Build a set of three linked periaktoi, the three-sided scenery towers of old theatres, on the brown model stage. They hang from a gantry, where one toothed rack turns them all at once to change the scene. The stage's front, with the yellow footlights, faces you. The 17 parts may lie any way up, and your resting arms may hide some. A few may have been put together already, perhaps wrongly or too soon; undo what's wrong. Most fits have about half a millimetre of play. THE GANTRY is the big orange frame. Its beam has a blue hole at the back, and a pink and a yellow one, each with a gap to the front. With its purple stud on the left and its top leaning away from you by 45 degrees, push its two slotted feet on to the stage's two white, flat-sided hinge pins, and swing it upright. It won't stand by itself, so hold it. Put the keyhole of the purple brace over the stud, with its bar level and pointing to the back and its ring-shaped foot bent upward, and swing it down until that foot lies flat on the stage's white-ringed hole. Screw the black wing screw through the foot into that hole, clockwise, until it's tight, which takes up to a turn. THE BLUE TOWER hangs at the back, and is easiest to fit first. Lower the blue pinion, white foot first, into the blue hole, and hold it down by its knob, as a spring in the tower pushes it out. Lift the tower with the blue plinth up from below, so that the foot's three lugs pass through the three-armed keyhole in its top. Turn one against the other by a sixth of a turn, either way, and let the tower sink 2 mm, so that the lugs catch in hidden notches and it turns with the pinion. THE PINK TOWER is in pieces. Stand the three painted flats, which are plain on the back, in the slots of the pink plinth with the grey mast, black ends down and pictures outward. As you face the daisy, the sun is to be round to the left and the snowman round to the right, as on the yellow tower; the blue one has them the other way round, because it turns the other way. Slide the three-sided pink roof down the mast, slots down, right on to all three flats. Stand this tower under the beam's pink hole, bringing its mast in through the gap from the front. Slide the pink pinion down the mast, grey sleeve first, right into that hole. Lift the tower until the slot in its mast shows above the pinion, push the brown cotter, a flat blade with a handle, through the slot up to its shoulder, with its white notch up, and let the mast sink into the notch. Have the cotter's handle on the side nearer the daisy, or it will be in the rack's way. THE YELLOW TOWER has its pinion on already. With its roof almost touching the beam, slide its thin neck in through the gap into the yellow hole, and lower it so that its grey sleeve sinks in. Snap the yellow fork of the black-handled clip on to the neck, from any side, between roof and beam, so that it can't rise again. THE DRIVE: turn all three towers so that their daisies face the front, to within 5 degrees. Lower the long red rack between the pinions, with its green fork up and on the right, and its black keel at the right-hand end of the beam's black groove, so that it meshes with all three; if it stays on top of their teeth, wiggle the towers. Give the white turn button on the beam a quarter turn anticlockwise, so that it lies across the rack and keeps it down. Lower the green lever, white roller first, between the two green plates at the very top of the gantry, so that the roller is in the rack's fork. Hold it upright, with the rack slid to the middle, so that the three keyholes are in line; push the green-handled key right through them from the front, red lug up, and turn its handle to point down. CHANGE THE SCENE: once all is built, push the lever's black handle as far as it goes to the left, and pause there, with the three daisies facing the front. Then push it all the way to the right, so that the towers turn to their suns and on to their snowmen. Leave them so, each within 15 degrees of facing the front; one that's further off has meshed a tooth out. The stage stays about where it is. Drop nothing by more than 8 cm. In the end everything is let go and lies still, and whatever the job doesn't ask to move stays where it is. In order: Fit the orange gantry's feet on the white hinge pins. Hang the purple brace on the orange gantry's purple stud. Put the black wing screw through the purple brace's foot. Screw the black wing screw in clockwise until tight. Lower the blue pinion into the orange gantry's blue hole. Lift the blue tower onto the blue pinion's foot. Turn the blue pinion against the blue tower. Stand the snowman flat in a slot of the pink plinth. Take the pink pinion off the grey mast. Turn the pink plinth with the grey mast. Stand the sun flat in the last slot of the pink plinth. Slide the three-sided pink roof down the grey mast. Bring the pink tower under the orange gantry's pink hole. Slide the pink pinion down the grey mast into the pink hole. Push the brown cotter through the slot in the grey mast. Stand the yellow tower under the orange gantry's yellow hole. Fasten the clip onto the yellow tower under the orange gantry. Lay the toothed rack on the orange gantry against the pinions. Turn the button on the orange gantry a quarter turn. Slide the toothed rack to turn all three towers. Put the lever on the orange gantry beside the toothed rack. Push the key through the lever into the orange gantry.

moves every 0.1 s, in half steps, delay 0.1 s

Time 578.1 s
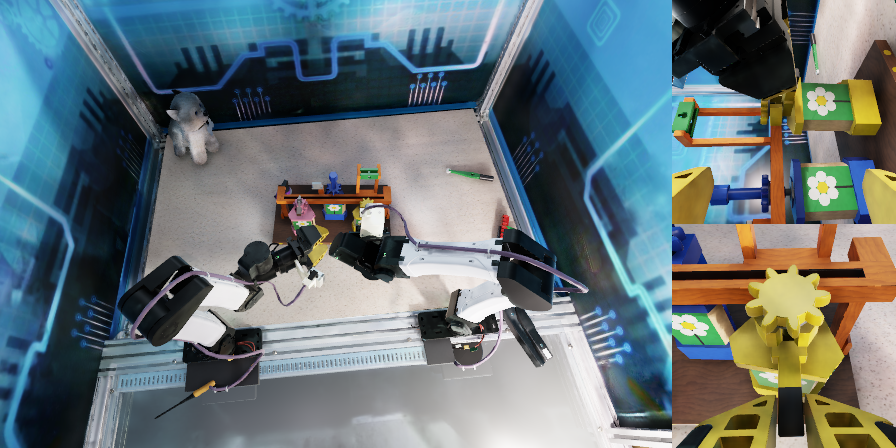C563 R514715355499556583600500501011 L488711344586507551496600493073

hold
hold
hold
hold
hold
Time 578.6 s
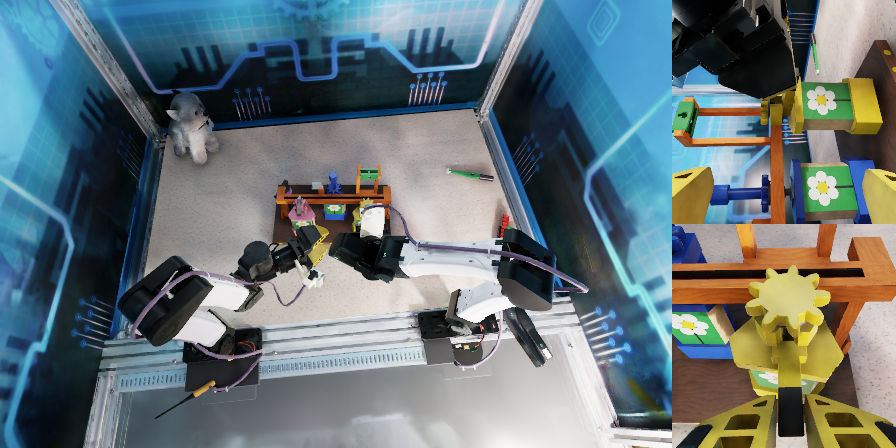C563 R514715355500556583600500501011 L488711344586507551496600493073

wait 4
R498498502
R496500502500502500490
hold
hold
R500500502
hold
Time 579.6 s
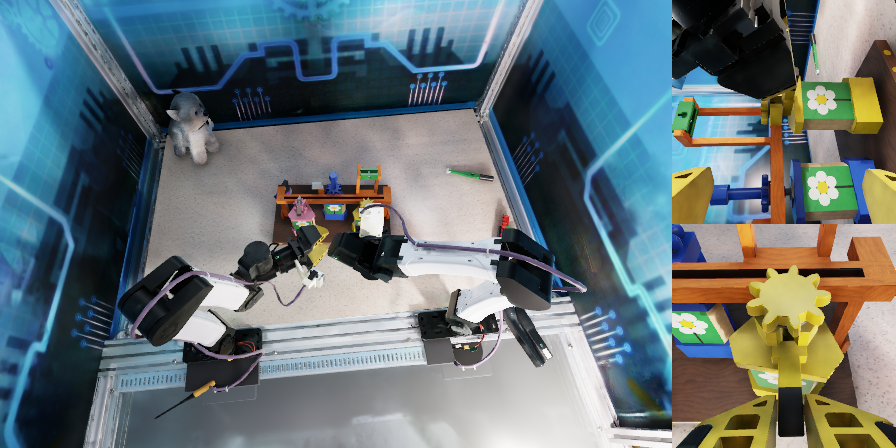C563 R514715355500557582600499500011 L488711344586507551496600493073

hold
R502500504
hold
hold
hold
R502502502
R500502502
hold
hold
hold
R498500502
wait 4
R498498502
R500500502
hold
hold
R498500502
R498502504
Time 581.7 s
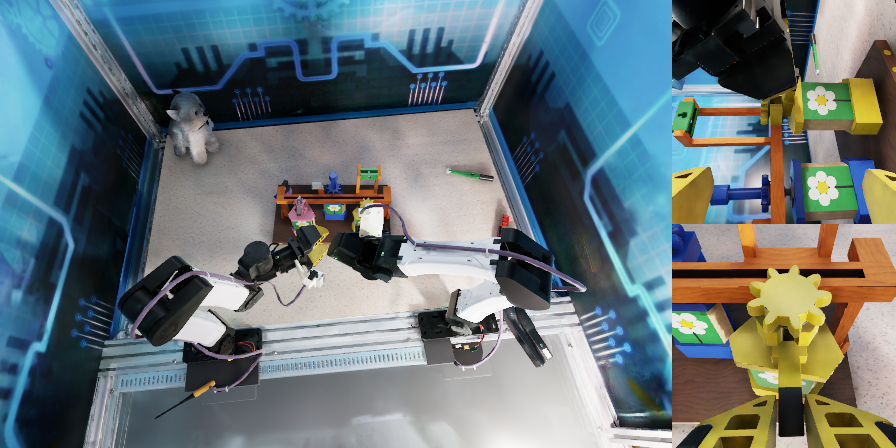C563 R514715355501557582600498500011 L488711344586507551496600493073

R498502504
R496502506
R494500505
R495500510
R497500512
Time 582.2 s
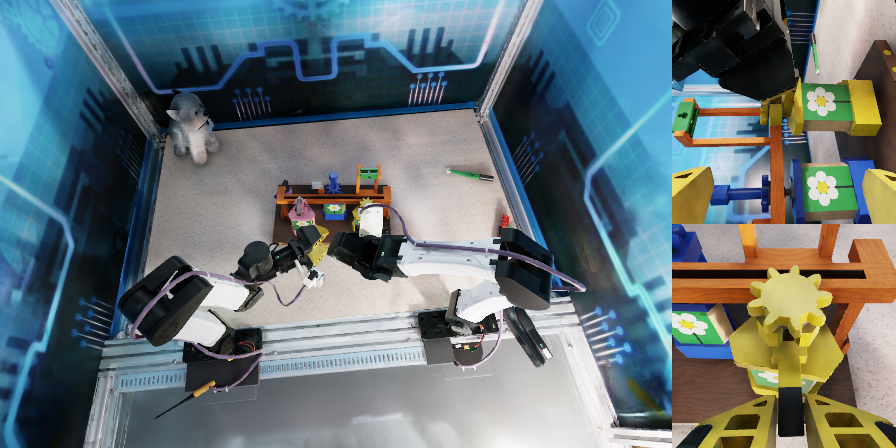C563 R513715355501556583600498501011 L488711344586507551496600493073

R497500516
R498500518
R499502516
R499502514
R499502512
R497502510
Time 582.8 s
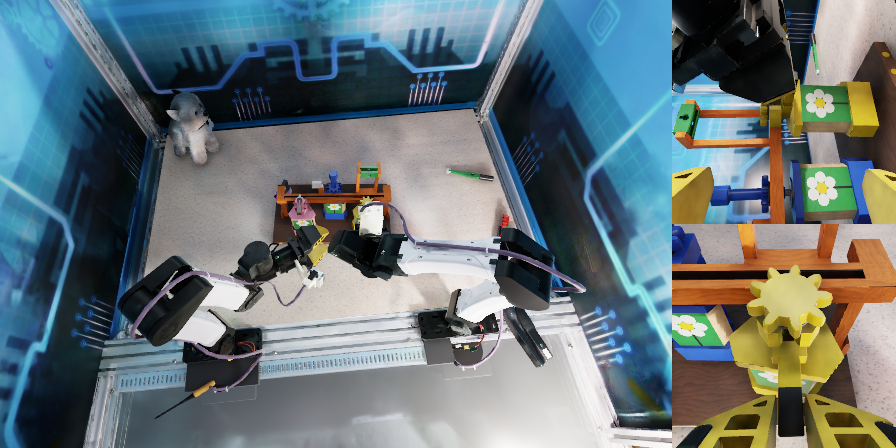C563 R514715356501556583600498500011 L488711344586507551496600493073

R497502510
R497502510
R497502510
R497502510
R497502510
R497502510
R497502510
R497502510
R497502510
R495500508
R494498503500496500490
R496498506
R495498508500494500490
R495498510500494502490
R495498510500492502490
R495498510500492502490
R495498510500490502490
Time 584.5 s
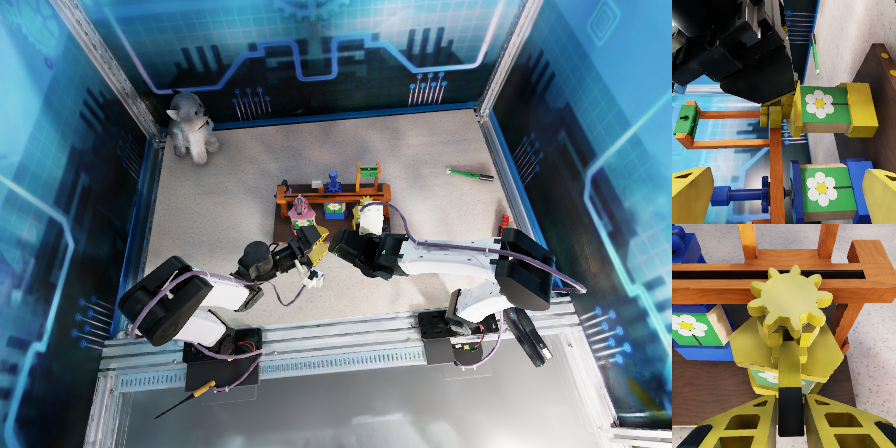C563 R514715357500556583600498501011 L488711344586507551496600493073

R495498508500490502490
R496498506498488502490
R496496506498488502490
R496496506498488502490
R494498505498488502490
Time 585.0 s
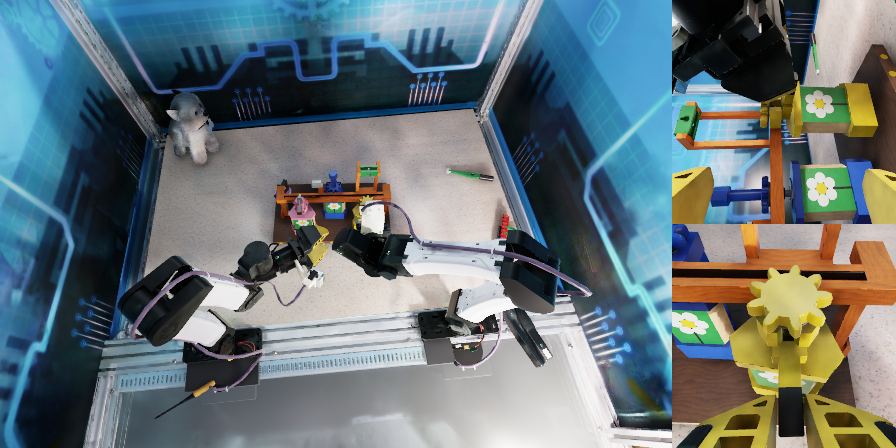C563 R514715357497556583600498505011 L488711344586507551496600493073

R494498505500488502490
R494498505500486502490
R494498505498486502490
R494498505498486502490
R494496505498486502490
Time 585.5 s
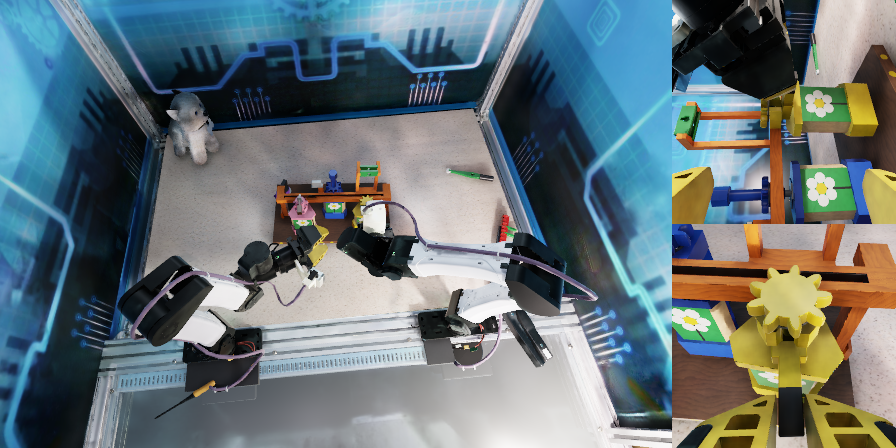C563 R515715357494556583600498509011 L488711344586507551496600493073

R494498503498486502490
R494498503498486502490
R494498503500486502490
R494498503500486504490
R494498503498486502490
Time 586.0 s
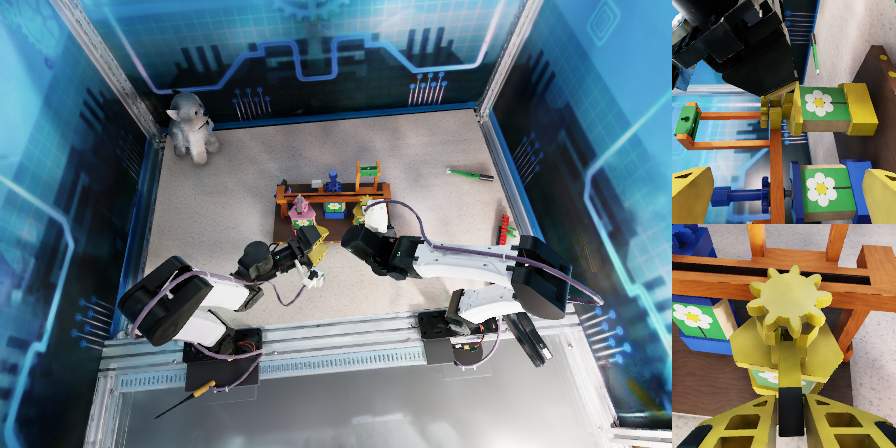C563 R515715357490556582599497513011 L488711344586507551496600493073

R494498503498486502490
R494498503498486502490
R492498503498486504490
R492498503498486504490
R492498503500486504490
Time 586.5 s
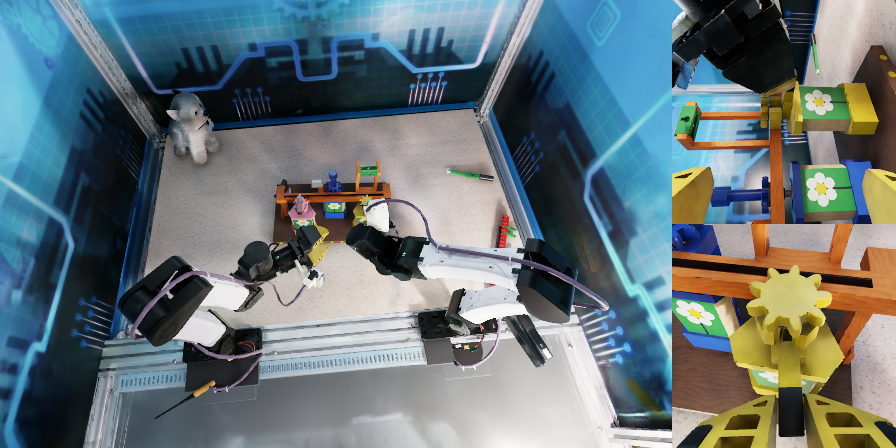C563 R516715357487556582598497518011 L488711344586507551496600493073

R494498503500486504490
R496498504500488504490
R498498504498488504490
R498498504498490504490
R498498504500492504490
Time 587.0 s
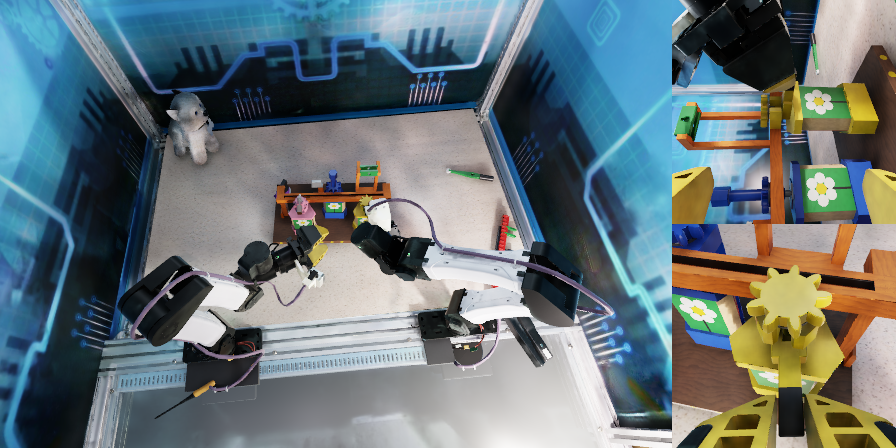C563 R516715358484556581598497522011 L488711344586507551496600493073

R498498504500494504490
R496498504500494504490
R496498504500494504490
R496498504500494504490
R496498504500494504490
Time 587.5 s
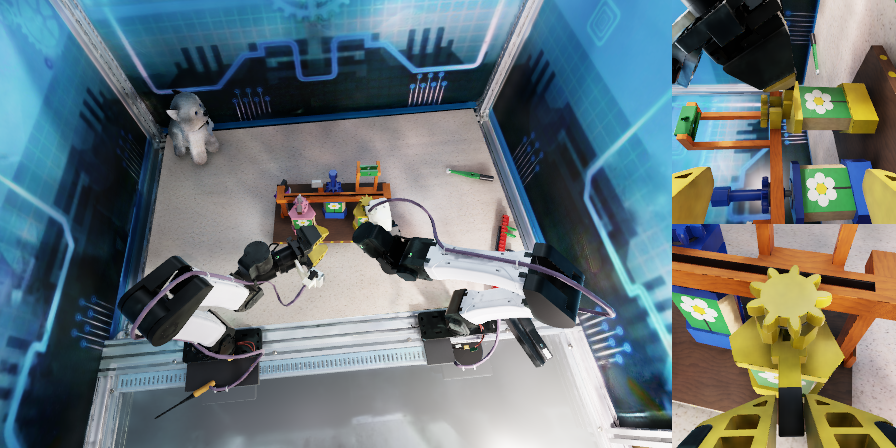C563 R516715358483556581597497523011 L488711344586507551496600493073

R496498504498496504490
R496498504498496504490
R496498504498496504490
R496498504498496504490
R496498504498496504490
R496498504498496504490
R496498504498496504490
R496498504498496504490 L499506510484494497500
R496498504498496504490 L500510520471488491500
R496498504498496504490 L505494531459482482500
R496498504498496504490 L511474541454478476500
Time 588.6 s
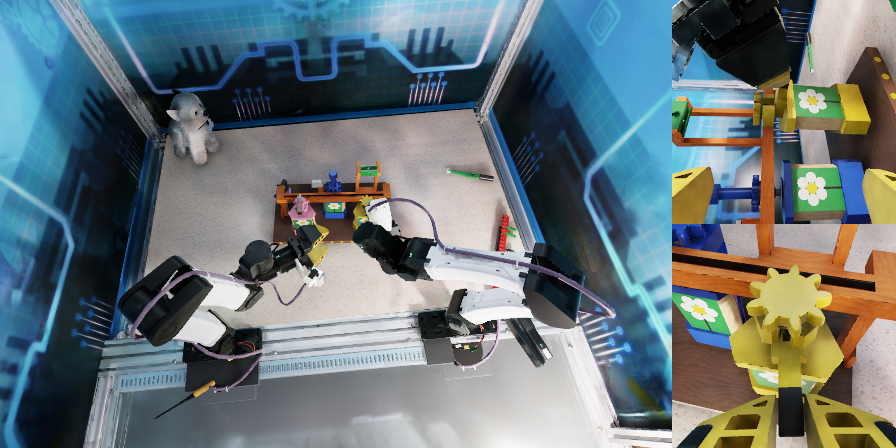C563 R516715358483556581597497523011 L488712345585510552498599485073

R496498504498496504490 L512456545455476468500
R496498504498496504490 L515450541453478466500
R496498504498496504490 L513454535451480466460
R496498504498496504490 L509452533453480464460
R496498504498496504490 L508448529455482464471
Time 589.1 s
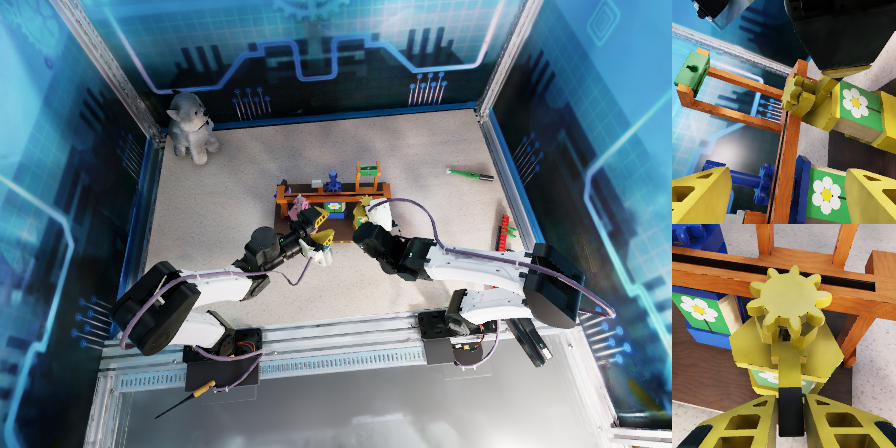C563 R516715358483556581597497523011 L491702354579508561520591463045

R496498504498496504490 L506446527455482462491
R496498504498496504490 L504444524455484462500
R496498504498496504490 L502442522457484462500
R496498504498496504490 L498440522457484460500
R496498504498496504490 L494438522459484458500
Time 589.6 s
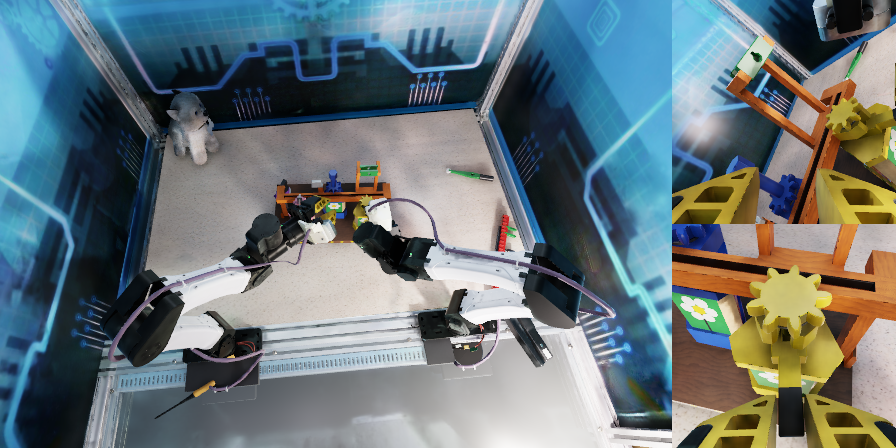C563 R516715358483556581597497523011 L492691359574506567543572446026

R496498504498496504490 L488434521462484457500
R496498504498496504490 L482432523464482455500
R496498504498496504490 L480428524468478451500
R496498504498496504490 L480426526472474449500
R496498504498496504490 L477432530478470448500
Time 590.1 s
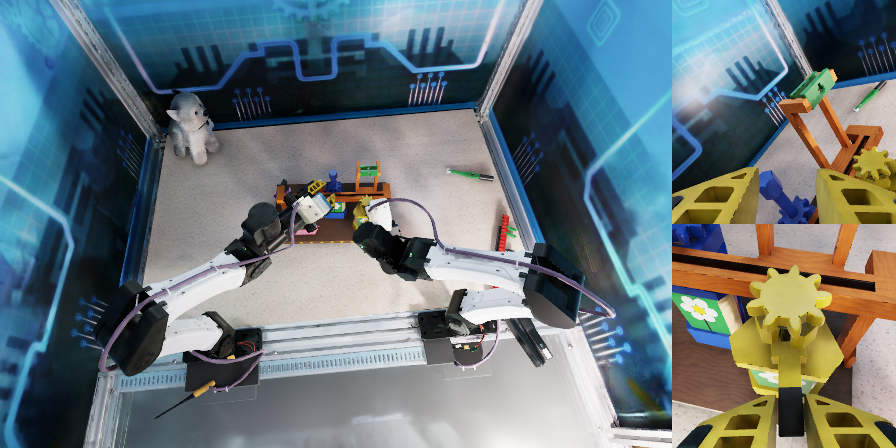C563 R516715358483556581597497523011 L490679363569501573564546439026

R496498504498496504490 L477436532482468448500
R496498504498496504490 L493464530484466448500
R496498504498496504490 L508488529484466446500
R496498504498496504490 L530520525484474452500
R496498504498496504490 L539538519485482459500
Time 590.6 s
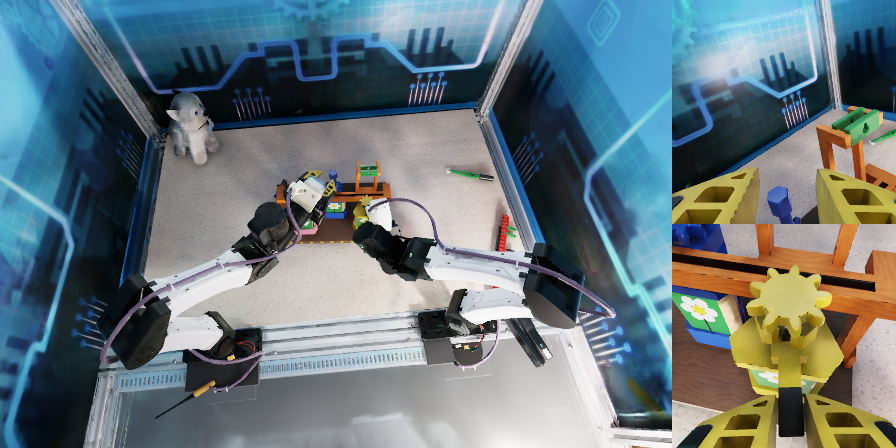C563 R516715358483556581597497523011 L489675368554496584583519447026

R496498504498496504490 L533528513491488465500
R496498504498496504490 L531528515492492473500
R496498504498496504490 L529530516494494481500
R496498504498496504490 L531534517495498490500
R496498504498496504490 L531528515497500492500
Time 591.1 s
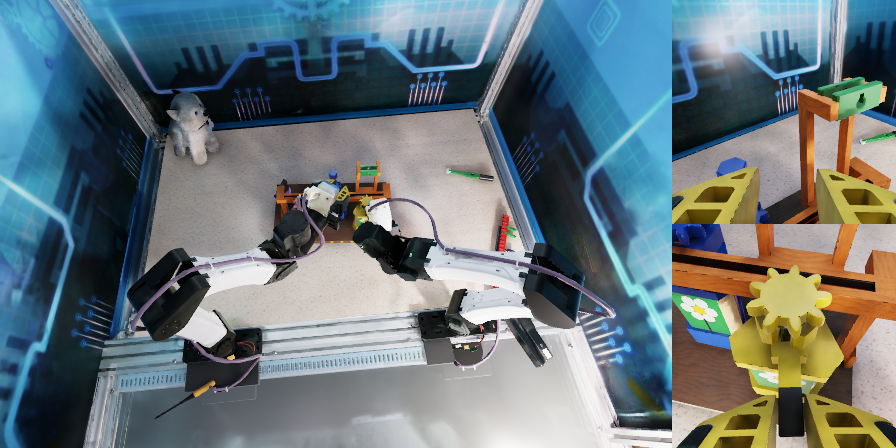C563 R516715358483556581597497523011 L496688371550501587587504450026

R496498504498496504490 L529516513499500492500
R496498504498496504490 L521498508501500490500
R496498504498496504490 L519496510503500490500
R496498504498496504490 L517496513503500490500
R496498504498496504490 L519502516503500490500
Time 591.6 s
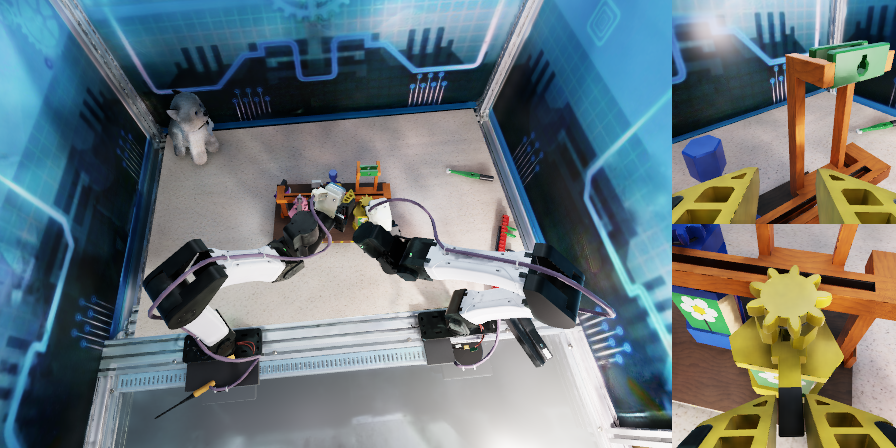C563 R516715358483556581597497523011 L500693373550504587587502450026

R496498504498496504490 L517504515503500492500
R496498504498496504490 L515500515503500492500
R496498504498496504490 L517496515505500490500
R496498504498496504490 L517496513505502490500
R496498504498496504490 L515496511505502492500
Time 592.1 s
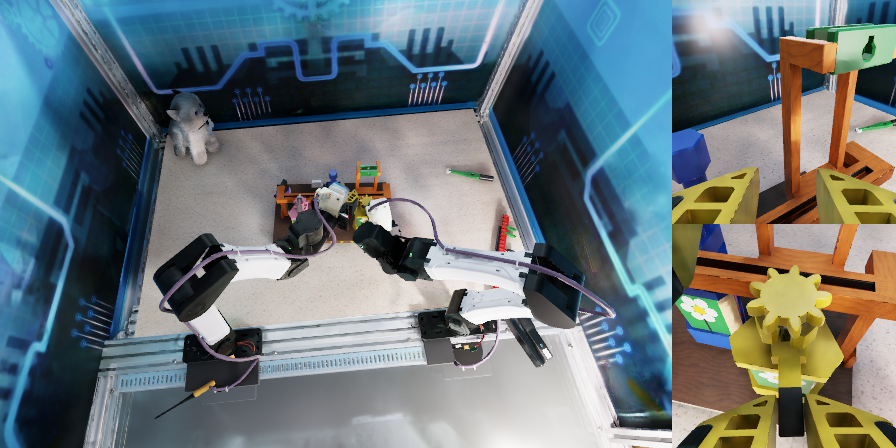C563 R516715358483556581597497523011 L502696374550504587587501450026

R496498504498496504490 L511494507503502492500
R496498504500496504490 L509488507505500492500
R496498504500496504490 L507488507505500492500
R496498504498496504490 L507490507504500494500
R496498504498496504490 L508492505504502494500
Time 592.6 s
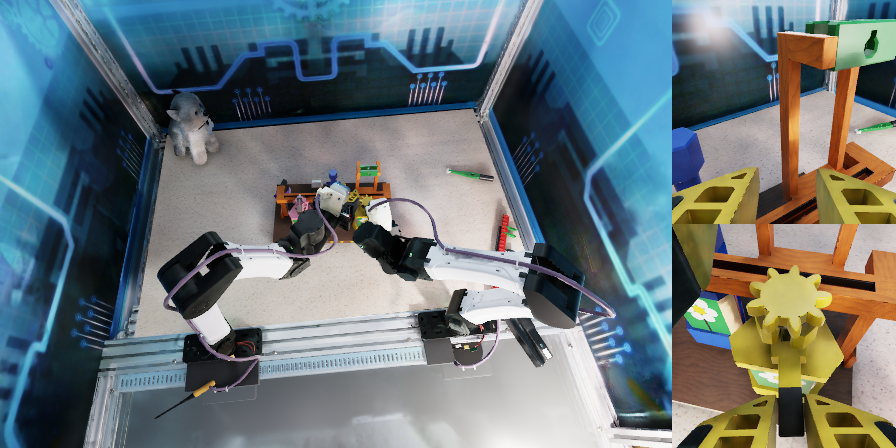C563 R516715358483556581597497523011 L502697375550504587587500450026

R496498504500496504490 L506494504
R496498504498496504490 L504494502
R496498504498496504490 L502494502
R496498504498496504490 L502496502
R496498504500496504490
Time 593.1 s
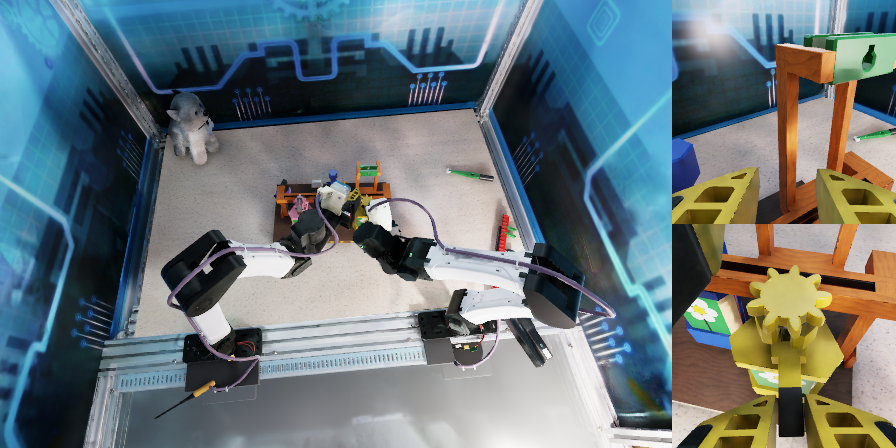C563 R516715358483556581597497523011 L503695376550501587587499450026

R496498504500496504490
R496498504498496504490 L500504500
R496498504498496504490
R496498504500496504490
R496498504498496504490 L498504500
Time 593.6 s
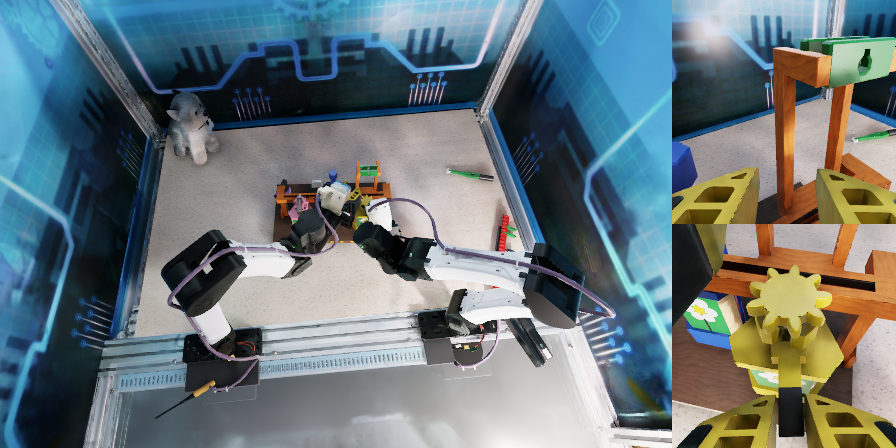C563 R516715358483556581597497523011 L503695376551500586586498449026

R496498504498496504490 L498504500
R496498504498496504490
R496498504500496504490
R496498504500496504490 L503500506
R496498504498496504490 L507498511
R496498504498496504490 L513498517
R496498504500496504490 L512502519
R496498504500496504490 L512508519
R496498504498496504490 L512510519
R496498504498496504490 L513512517
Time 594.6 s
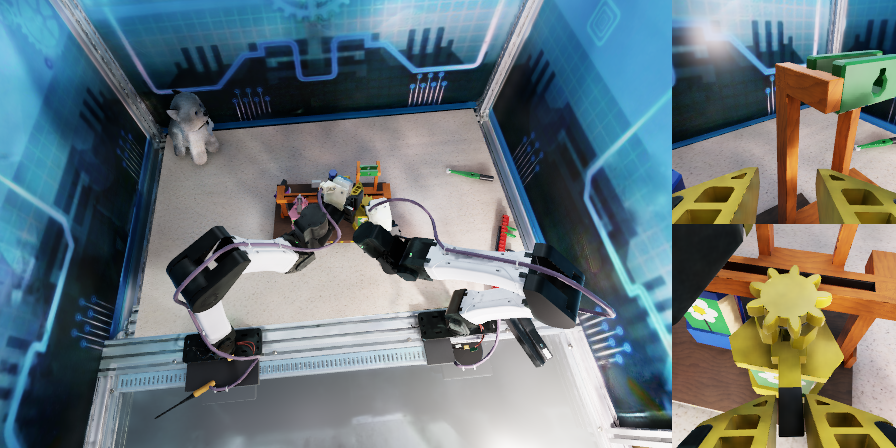C563 R516715358483556581597497523011 L505694379550499586586498450026

R496498504500496504490 L513512517496502504500
R496498504 L509514513496502506500
R496498504498496504490 L509516513496502506500
R496498504498496504490 L511516513496500506500
R496498504498496504490 L511518513496500506500
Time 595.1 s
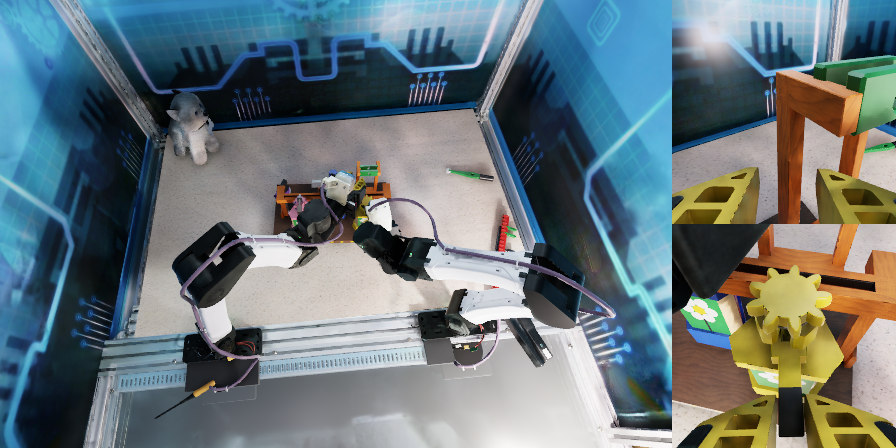C563 R516715358483556581597497523011 L507694382551498586586498449026

R496498504500496504490 L507516509496500506500
R496498504498496504490 L504516504496500506500
R496498504498496504490 L502514502496500506500
R496498504 L502512502496500506500
R496498502500496504490 L502512502496500506500
R496498504 L502512502496500506500
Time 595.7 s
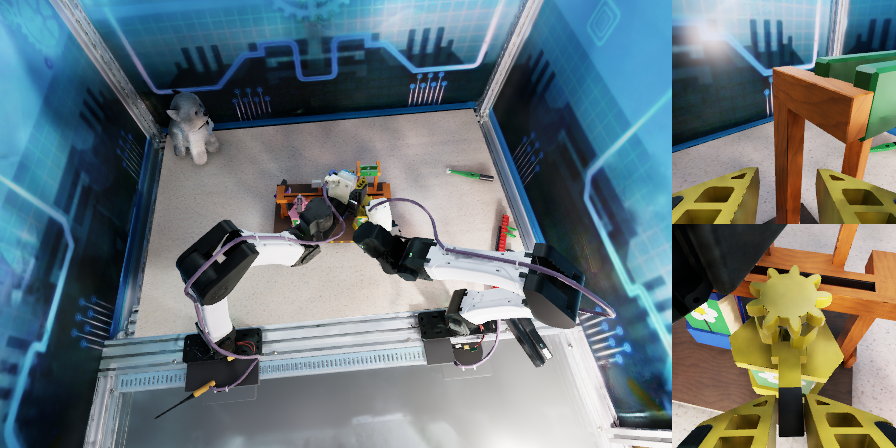C563 R516715358483556581597497523011 L508694383551499586586498449026

R496498504 L502510502
R496498504 L502508500
R496498504498496504490 L500504500
R496498504498496504490
R496498504
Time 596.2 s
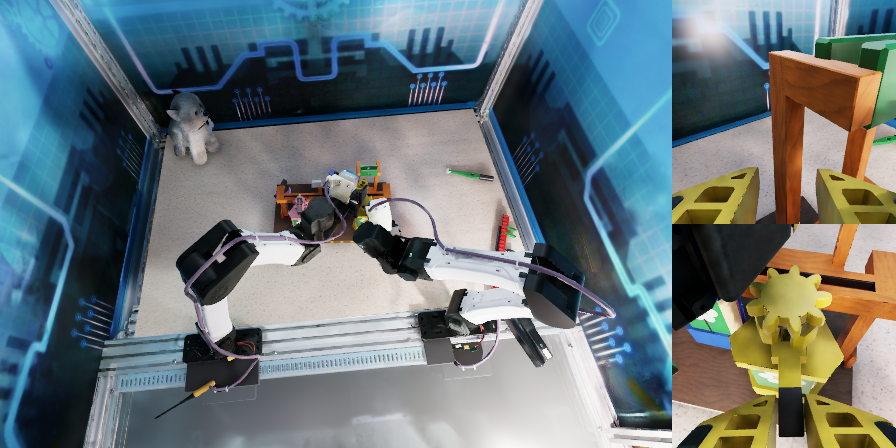C563 R516715358483556581597497523011 L508696384551502586586499449026

R496498502500496504490
R496498504
R496498504 L500498500500500498493
R496498504 L500498500500500498493
R496498502 L500498500500500498487
R496498502 L500498500500500498488
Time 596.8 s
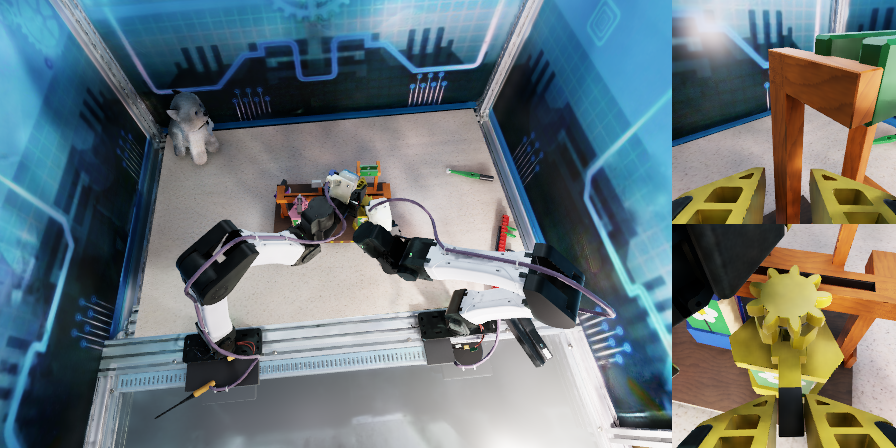C563 R516715358483556581597497523011 L508696384551502586586499449017

R496498504 L500498500500500498490
R496498504 L500498500500500500492
R496498502498496504490 L500498500500500500495
R496498504 L500498500500500500495
R496498504
